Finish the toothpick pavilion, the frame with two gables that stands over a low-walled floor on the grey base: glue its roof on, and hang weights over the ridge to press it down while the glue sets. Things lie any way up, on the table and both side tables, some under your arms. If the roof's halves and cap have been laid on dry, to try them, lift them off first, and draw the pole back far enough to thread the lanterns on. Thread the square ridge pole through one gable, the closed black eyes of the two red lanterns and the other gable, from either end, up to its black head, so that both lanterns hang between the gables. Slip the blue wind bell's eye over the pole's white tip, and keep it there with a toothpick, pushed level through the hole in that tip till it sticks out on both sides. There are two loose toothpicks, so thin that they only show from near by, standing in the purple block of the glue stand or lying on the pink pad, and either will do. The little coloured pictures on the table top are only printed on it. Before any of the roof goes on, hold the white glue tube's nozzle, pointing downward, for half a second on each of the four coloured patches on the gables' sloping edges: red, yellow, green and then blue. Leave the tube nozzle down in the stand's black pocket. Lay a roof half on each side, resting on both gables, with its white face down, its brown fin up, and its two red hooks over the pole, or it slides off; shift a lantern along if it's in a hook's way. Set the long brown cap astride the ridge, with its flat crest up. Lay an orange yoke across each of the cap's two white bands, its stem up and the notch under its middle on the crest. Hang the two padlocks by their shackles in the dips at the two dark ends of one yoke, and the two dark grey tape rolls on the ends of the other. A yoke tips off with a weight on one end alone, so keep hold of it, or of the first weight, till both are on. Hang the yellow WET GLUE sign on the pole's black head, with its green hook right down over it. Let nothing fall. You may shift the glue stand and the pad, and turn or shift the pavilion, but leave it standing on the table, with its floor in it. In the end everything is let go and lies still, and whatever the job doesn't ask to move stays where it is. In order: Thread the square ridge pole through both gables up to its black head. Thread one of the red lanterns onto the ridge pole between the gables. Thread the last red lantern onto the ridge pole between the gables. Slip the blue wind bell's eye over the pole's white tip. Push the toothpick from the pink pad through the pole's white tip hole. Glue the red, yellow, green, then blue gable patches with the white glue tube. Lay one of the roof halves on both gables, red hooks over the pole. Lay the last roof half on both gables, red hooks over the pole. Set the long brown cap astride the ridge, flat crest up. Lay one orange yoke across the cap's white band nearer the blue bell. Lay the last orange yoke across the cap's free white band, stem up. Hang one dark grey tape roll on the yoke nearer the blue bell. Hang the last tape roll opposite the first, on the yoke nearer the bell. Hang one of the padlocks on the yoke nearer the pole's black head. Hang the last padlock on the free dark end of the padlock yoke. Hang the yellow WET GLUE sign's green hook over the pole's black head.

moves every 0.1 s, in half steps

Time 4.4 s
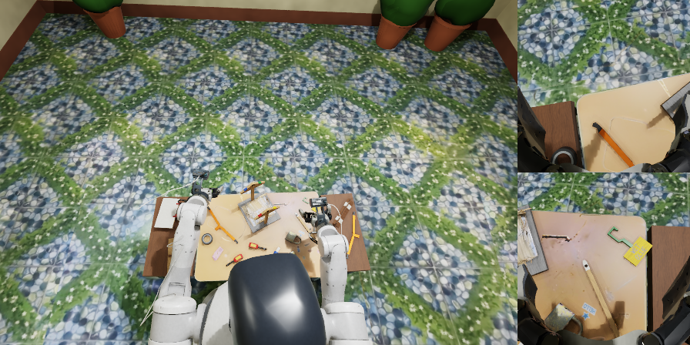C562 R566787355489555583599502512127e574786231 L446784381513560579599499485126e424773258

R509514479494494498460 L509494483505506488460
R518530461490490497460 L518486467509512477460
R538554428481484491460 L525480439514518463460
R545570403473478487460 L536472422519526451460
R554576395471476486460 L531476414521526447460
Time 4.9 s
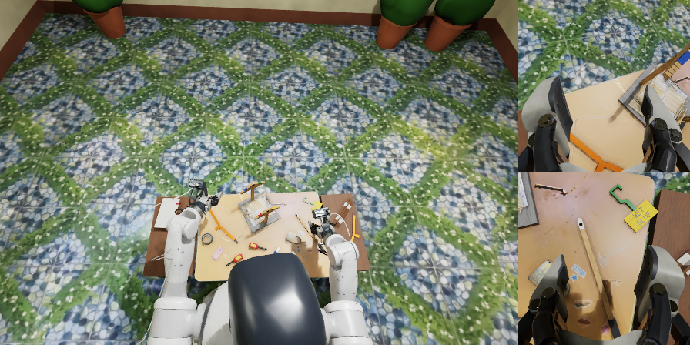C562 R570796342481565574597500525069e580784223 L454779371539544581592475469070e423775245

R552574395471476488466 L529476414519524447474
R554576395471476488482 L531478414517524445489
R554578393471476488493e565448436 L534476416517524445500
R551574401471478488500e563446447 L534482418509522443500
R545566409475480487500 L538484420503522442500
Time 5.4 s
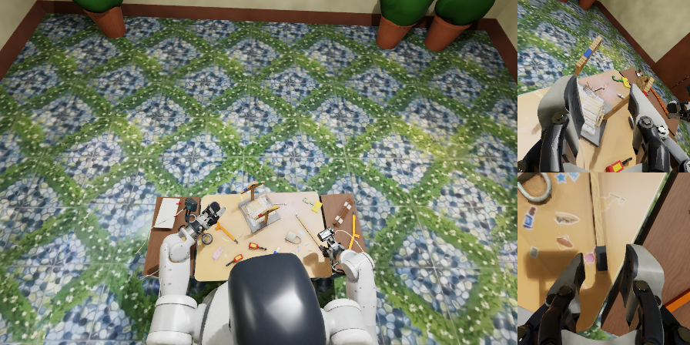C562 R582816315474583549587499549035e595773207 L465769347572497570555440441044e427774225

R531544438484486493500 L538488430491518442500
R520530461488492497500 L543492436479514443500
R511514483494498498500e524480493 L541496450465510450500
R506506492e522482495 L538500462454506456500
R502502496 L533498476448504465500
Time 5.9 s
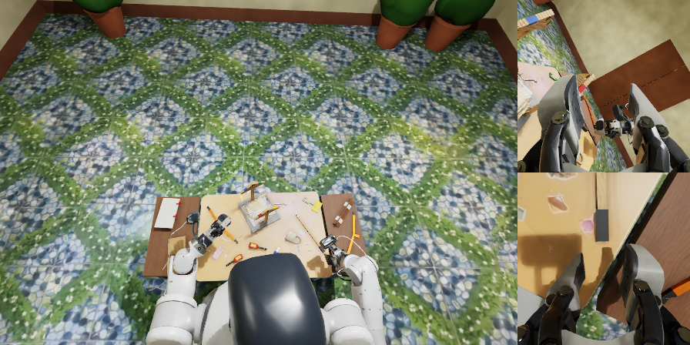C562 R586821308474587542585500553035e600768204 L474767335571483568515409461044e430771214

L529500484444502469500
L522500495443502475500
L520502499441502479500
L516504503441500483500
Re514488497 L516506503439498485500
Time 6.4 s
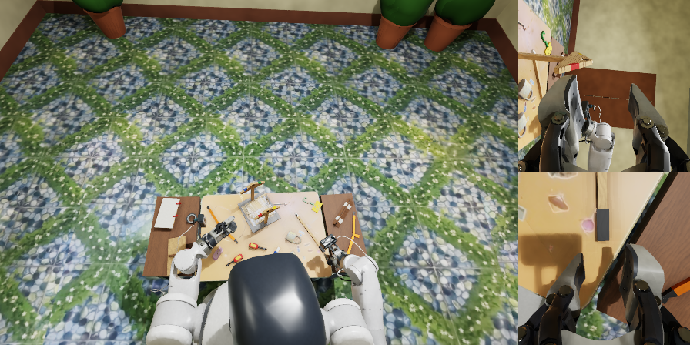C562 R586821308474587541585500553035e600767204 L478770334570506571497401511044e432770211

Re516488497 L514508503439496487500
L514508501441494489500
L512516497441492491500
L512520493441490491500
L509530487442486493500
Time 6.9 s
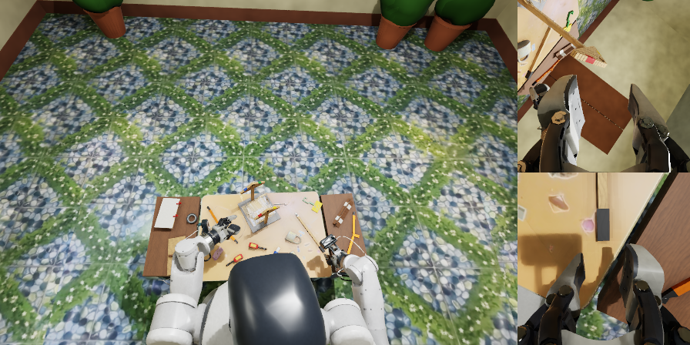C562 R586821308474587541585500553035e602766203 L481774334567535565483422560044e435774218

L508556472432486502500e353478554
L509582451420482506500e393482552
L508602433411478513500e446496547
L505626410405472521500e480502531
L504642390403466527500e497504522
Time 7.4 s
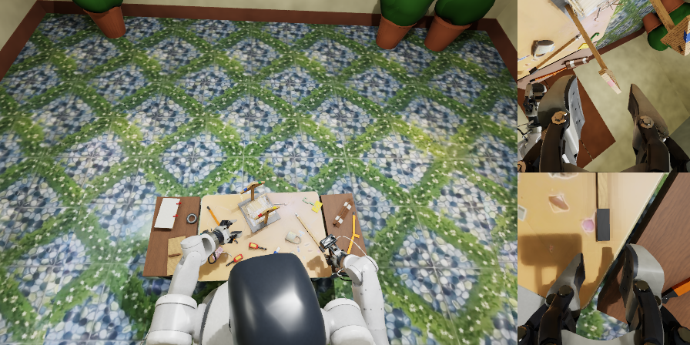C562 R586821308474587541585500553035e602766203 L481786330556562555469454583044e420772225

Re510492499 L503658368404462535500
Re510492499 L502664354406462539500
L508648359416464535500e511506515
L512622381431468528500e433490564
L503572436463486520500
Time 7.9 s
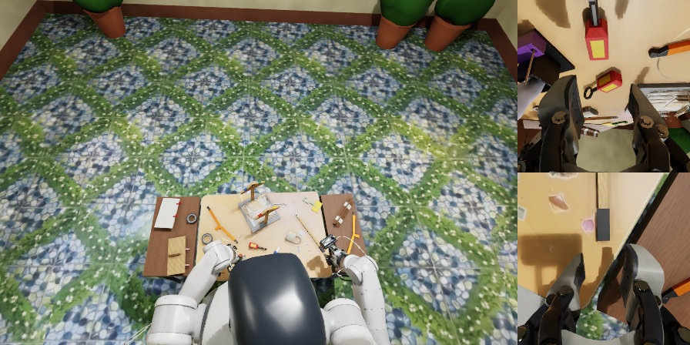C562 R586821308474587541585500553035e603765203 L481816306527594519448497586044e420773230

L494540472485494515500
L499518488494498506500
L500506494e483494519
Le489496513
hold
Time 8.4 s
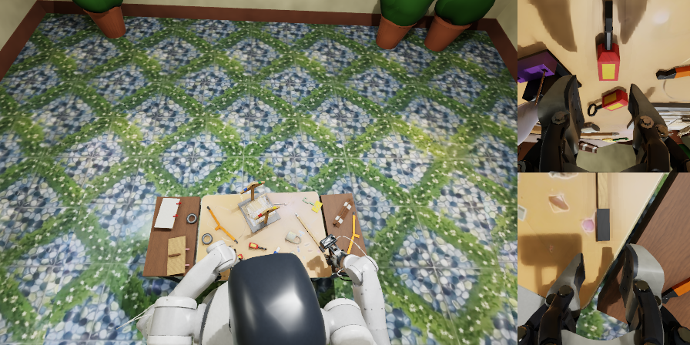C562 R586821308474587541585500553035e603765204 L480821302521597513446500584044e412771238

hold
hold
R496512506 L506514506
R493524512 L511526511500502500500
R489532521500498500500 L511538511e493498526
R487536523 L511540511e490496529
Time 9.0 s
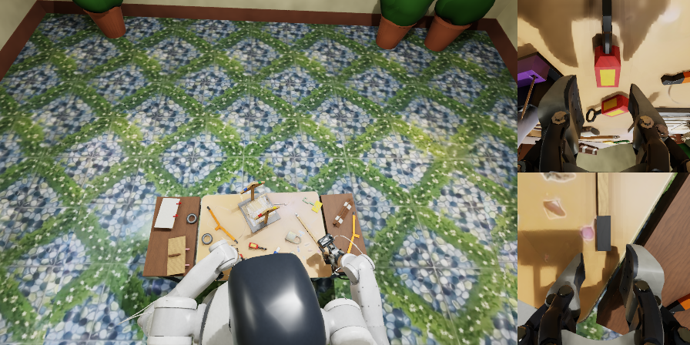C562 R585825310474587541585500553035e603766205 L482825304522597513447500585044e412771240

R489530521 L504536508
R489524517 L504528504
R495512510502498500465 L502516502500502500463
R498504504502498500465 L502506500500502500463e494498508
R500504498500500500479 L500500500500500500475e494498508
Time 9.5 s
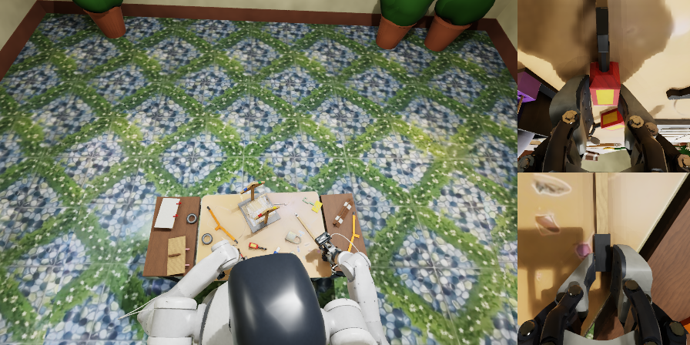C562 R583829313473587542584499554014e603769209 L483830305521597513448500585023e412771243

R500504498498500500488 L500500500500500502485
R500504498498500500488 L500500500500500500485
R500504498498500500488 L500500500500500500485
R500504496
R500504496
R500504498
R500504498
R500504496
R500504496
R500504496
R500504496
R500480496 L500478502
R498456496 L500456502
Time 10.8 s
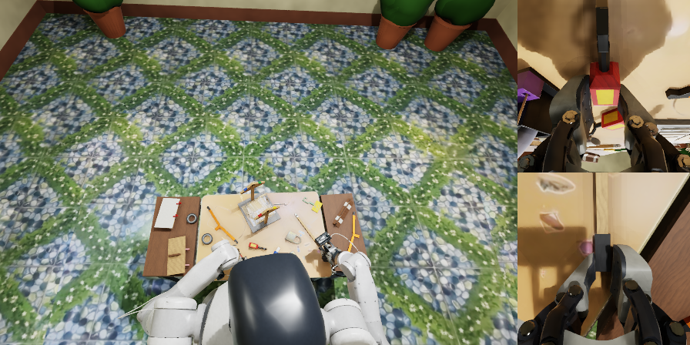C562 R583828312473587540584501554014e604768209 L483828304520597512448500585023e411770244

R483434491491502519490 L500446528520504505490
R467426480482502537490 L495448552537506512490e478486529
R463428476474504545490 L493458562543510518490e478486537
R457432474471504550490e557460523 L490464575549514521490
R456438472471504552490e559452519 L492470575549514521490
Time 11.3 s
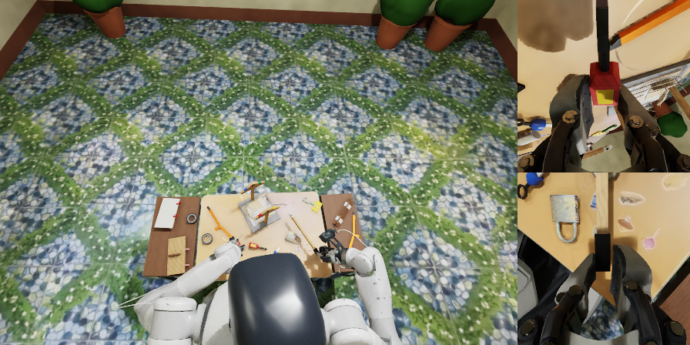C562 R570810305440577523576545547014e611763212 L480817320509589545456463582023e408768249

R458444464469502550490 L492472573547514521490
R454444460467502552490 L494472568547516521490
R452440467467504554490e524474507 L494472566547518523490
R452440469467504554490e528468504 L499474560545520526490e497496510
R454448460467502552490 L501474556543522526490e496496508
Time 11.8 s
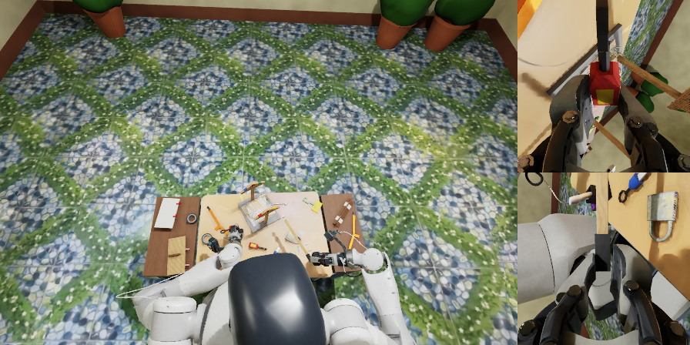C562 R557794296410542506542587526014e618757214 L478808339502562579479423561023e406766254

R450448459467502554490 L509474548541524526490
R446444463467504556490e503490490 L511472547544526528490
R450450473471502548490e512482497 L514470543544528530490
R457464478474500537490 L516472537544530532490
R466480502485500521490 L520472533542532534490
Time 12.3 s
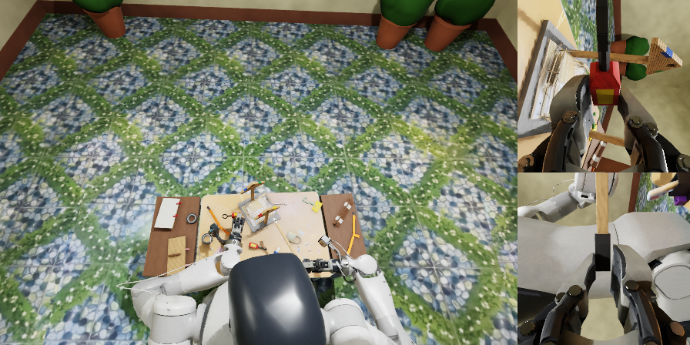C562 R545782288400503502503600500014e618756213 L482799350513527595513404525023e403763259

R475492521496500508490e520490531 L522474529540532536490
R489494521e530476532 L521474527538534538490
R498500504 L519478523536536540490
L515484521538536542490e483476523
Re519476513 L515490519538536542490e485476523
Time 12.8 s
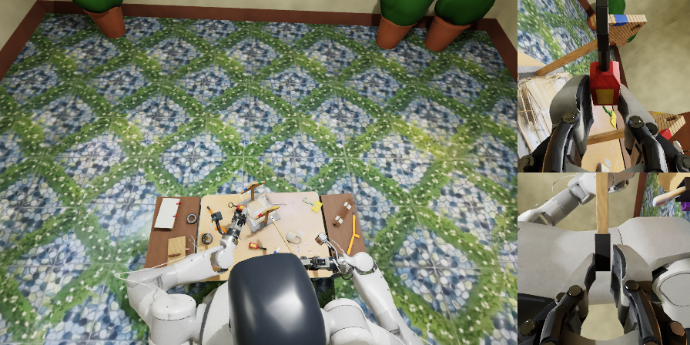C562 R543781291400501503501600500014e621754218 L488792356539501592547414481023e399756267

R500496502e525470517 L511500517534534542490
L509500518534536544490
L507506514535536546490
L503510512535536548490
Re515478513 L505516510536536544490
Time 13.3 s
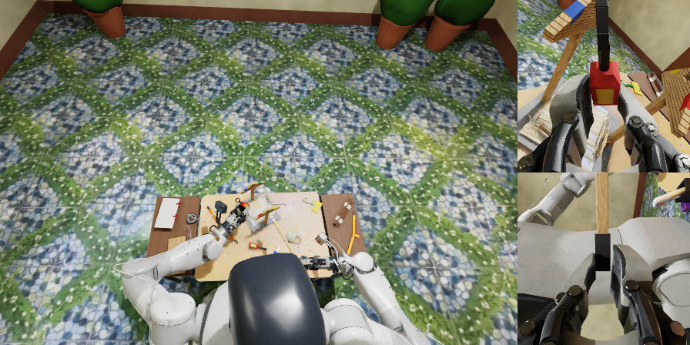C562 R543781291400501503501600499014e624750219 L491792358566496575561445444023e396750274

Re519474515 L505516510540534540490
R498502496 L509520510538532538490
L515520509538530538490
L531516510536526532490e528502529
Re511484509 L546514508531524526490e536508528
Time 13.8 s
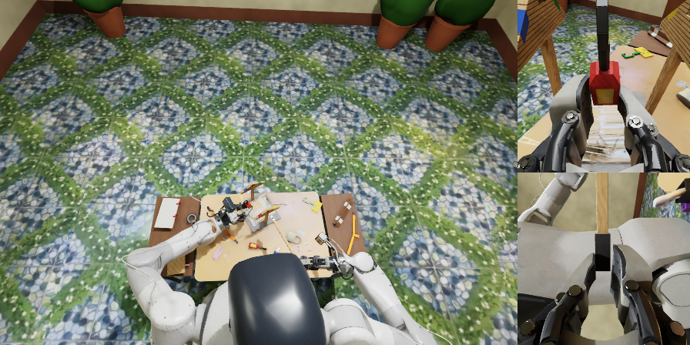C562 R543781291400501503501600500014e626747222 L497797359587500550550493413023e401747282

Re513480513 L573506512517512513490
L589500521506502504490
L575498516
L545496518
L513500515
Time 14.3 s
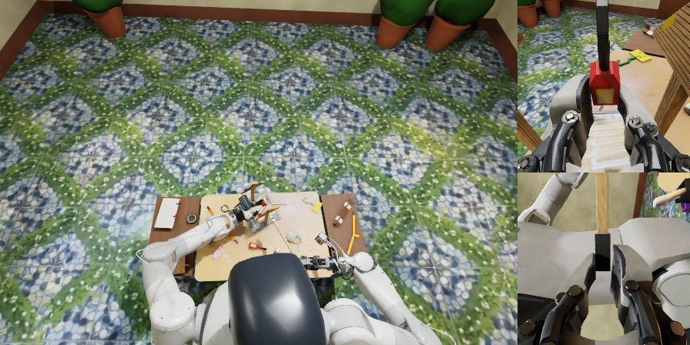C562 R543781291400501503501600500014e628745223 L513798362588501547547500412023e411750288

Re504490506 L504498508
Re504490506
hold
hold
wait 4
R496498504
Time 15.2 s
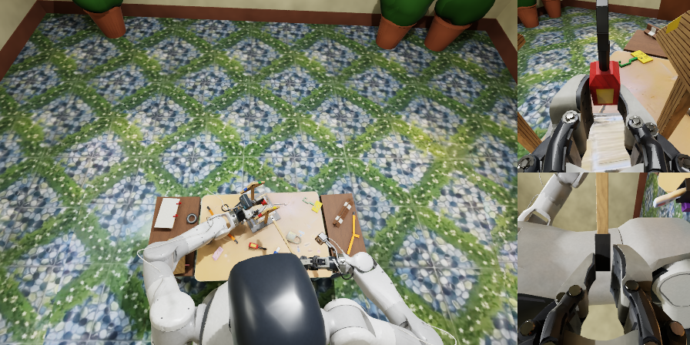C562 R543781291400501503501600500014e628744224 L513797363588501547547500412023e411750288

R490496509500502502490
R490496509
R492498506
R491498511
R491498511
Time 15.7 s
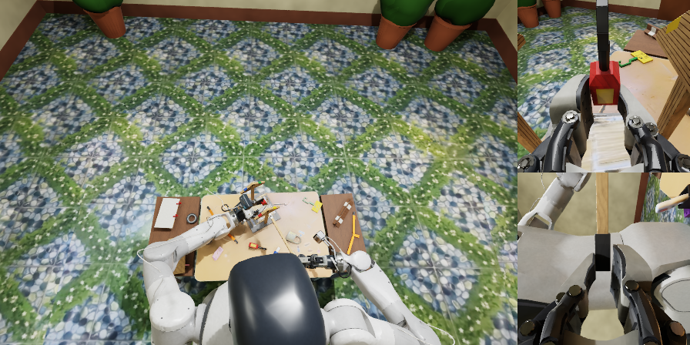C562 R541780293400500503500600500014e628746225 L513797363588501547547500412023e411750288

R493498510e501502510
R493500512e501502512
R495500512
R497500514
R495502514
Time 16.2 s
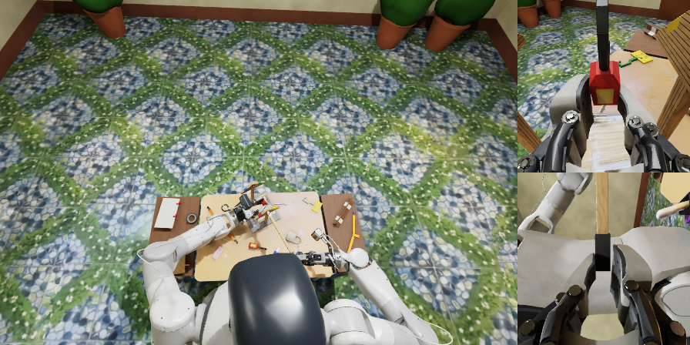C562 R539780295400500503500600500014e627747227 L513797363588501547547500412023e411750288

R497502512
R497500512
R495500512
R495500512
R495500512
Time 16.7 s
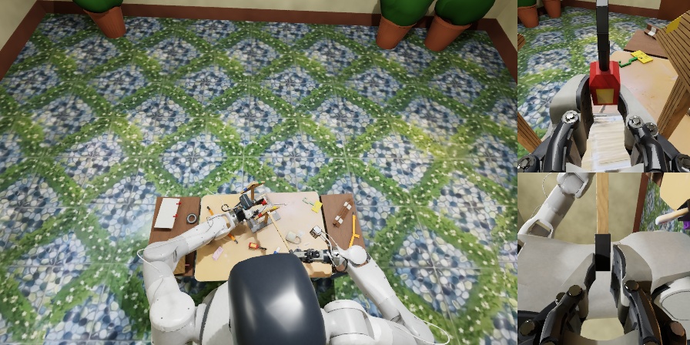C562 R537780298400500503500600500014e626750228 L513797363588501547547500412023e411750288

R495500514
R497502510
R498502504
hold
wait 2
R495500512 L500500498
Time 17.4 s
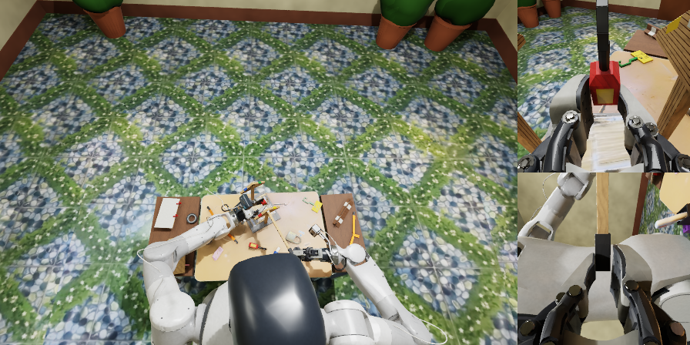C562 R537780300400500503500600500014e625753230 L513797363588501547547500412023e411750288

R489500525 L500498496498502500490
R486498531500500502490 L502498492
R484498533 L503498490
R486500529 L503502490
R487498527 L503506490
